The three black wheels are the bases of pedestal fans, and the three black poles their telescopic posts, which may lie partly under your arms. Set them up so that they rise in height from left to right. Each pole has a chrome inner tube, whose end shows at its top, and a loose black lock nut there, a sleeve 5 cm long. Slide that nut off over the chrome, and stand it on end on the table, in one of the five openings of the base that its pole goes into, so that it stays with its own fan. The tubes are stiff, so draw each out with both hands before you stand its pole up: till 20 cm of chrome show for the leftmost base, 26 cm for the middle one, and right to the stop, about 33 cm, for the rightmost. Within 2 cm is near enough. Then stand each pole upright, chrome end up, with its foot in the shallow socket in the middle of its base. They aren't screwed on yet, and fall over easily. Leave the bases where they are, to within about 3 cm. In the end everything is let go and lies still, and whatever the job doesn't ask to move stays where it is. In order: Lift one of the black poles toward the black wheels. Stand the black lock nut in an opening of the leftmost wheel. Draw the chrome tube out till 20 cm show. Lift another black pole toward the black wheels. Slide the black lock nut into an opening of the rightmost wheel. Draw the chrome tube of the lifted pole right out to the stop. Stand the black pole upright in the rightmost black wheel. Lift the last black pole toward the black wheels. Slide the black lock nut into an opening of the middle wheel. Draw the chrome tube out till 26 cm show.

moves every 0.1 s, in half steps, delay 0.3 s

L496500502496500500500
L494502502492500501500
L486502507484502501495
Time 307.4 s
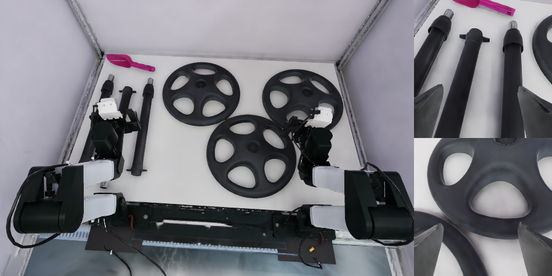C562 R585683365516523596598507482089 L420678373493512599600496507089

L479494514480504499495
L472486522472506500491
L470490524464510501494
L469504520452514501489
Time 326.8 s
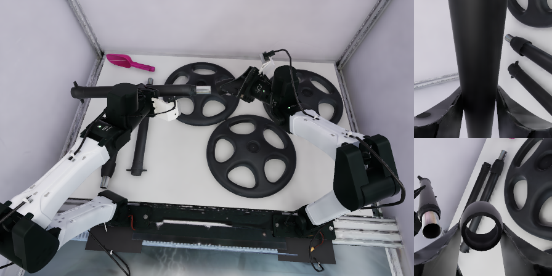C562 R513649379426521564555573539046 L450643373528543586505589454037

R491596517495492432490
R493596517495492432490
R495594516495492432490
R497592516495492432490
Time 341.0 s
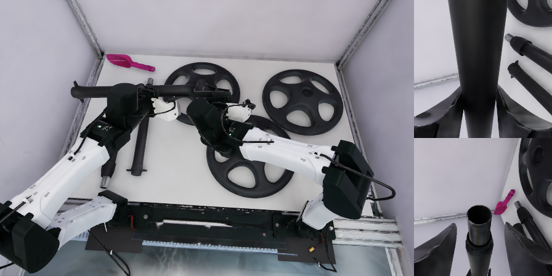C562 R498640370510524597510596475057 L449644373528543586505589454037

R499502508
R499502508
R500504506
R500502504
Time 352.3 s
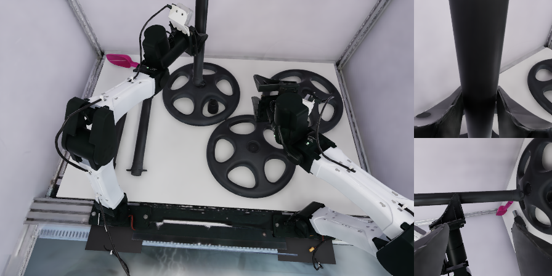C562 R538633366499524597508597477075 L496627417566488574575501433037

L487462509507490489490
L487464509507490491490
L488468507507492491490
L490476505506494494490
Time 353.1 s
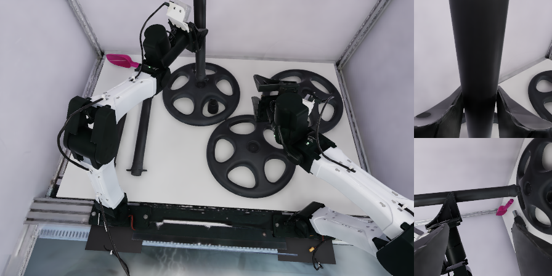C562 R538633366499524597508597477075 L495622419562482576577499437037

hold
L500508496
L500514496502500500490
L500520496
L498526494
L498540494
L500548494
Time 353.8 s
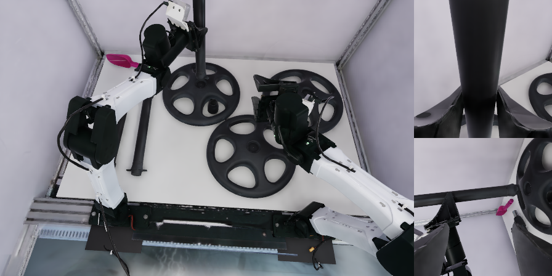C562 R538633366499524597508597477075 L495621419562480576578499437037

L500554496494500504490
L500552498
L500550498
L500548498494500504490
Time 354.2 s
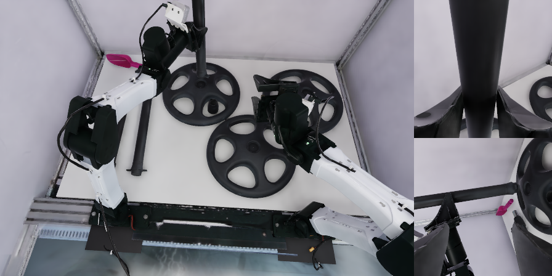C562 R538633366499524597508597476075 L495622419562478576578499437037

L500546500494500504490
L500546500492500505490
L502548500492500505490
L500550500492500505490
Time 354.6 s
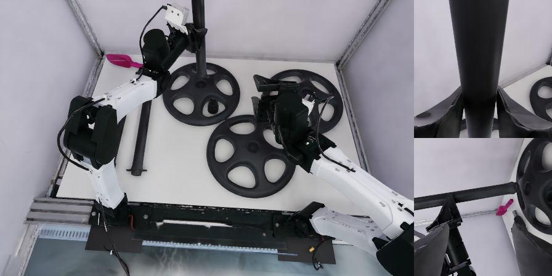C562 R538633366499524597508597476075 L494622418561477575578500437037

L500546502490500505490
L502532502494500504490
L502516502
L500506500
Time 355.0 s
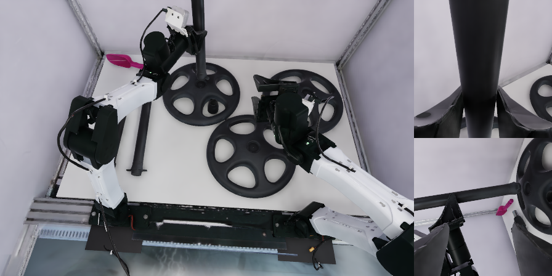C562 R538633366499524597508597476075 L494626418562479576578499437037

hold
hold
hold
L500510500
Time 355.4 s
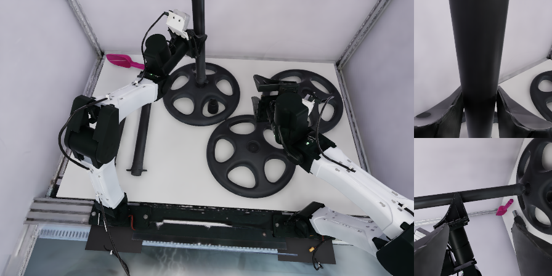C562 R538633366499524597508597476075 L494628418562480576578499437037

L502516502
L500520502
L500520502
L500516500
L500512500
L500514502
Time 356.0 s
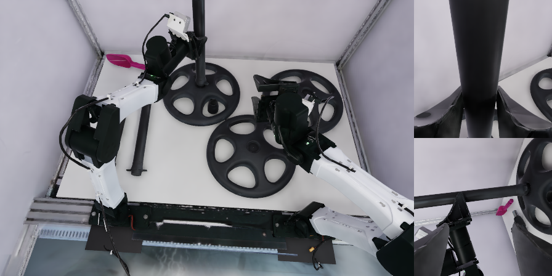C562 R538633366499524597508597476075 L494631418562482576578498437037

L500508502
hold
L500496500
L500494500
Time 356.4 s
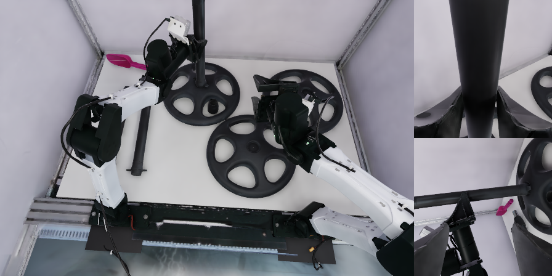C562 R538633366499524597508597476075 L494633418562482576578499437037

L500494500
L500496500
hold
hold
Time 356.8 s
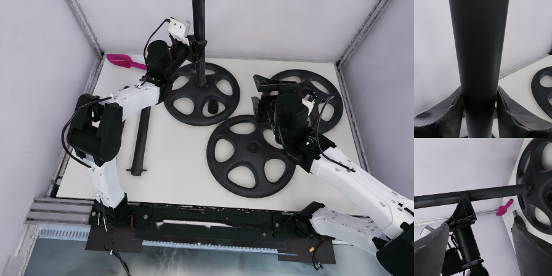C562 R538633366499524597508597476075 L494633418562481576578499437037

hold
hold
L500506500
L500508500
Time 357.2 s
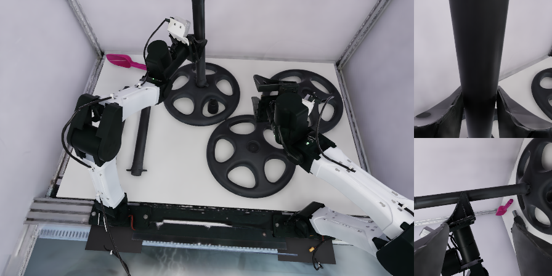C562 R538633366499524597508597476075 L494633418562480576578499437037

L500510500
L500510500
L500508500
hold
L500502500500500500536
L500502500498500500536
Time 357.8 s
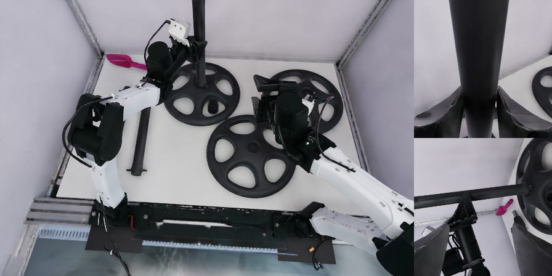C562 R538633366499524597508597476075 L494634418562480576578499437037

L500502500498500500534
L502526502488500505500
L502536504484500507500
L502536504484500507500
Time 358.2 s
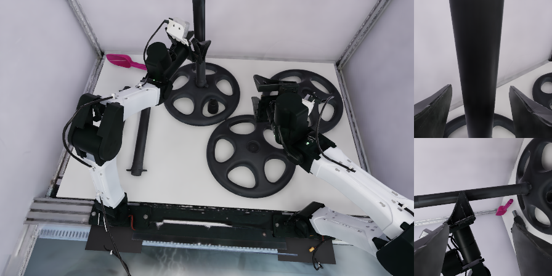C562 R538633366499524597508597476075 L494630418561473575578501437071

L502536504484500507500
L498532498486500507500
L493526490488500505500
L480518475492500505500
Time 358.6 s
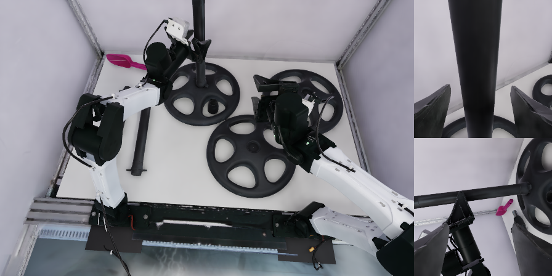C562 R538633366499524597508597476075 L494631418561475575578501437071

L469514460494500502500
L454506441
L443498432
L448494444
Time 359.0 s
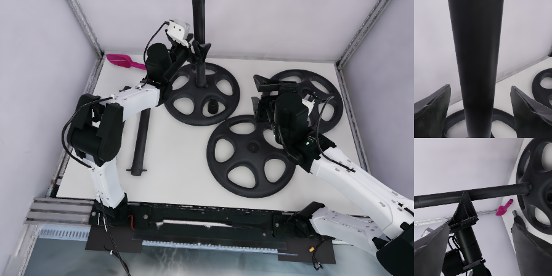C562 R538633366499524597508597476075 L493634416562480576578499437071

L446494444498500500500
L446502442496500502500
L454514445492502503500
L446524446482500505500
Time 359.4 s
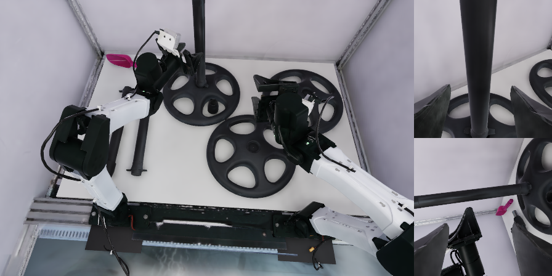C562 R538633366499524597508597476075 L486633407561481577579499438071

L444536450475498508500
L455548459473498510500
L451562463463496513500
L450578468453496515500
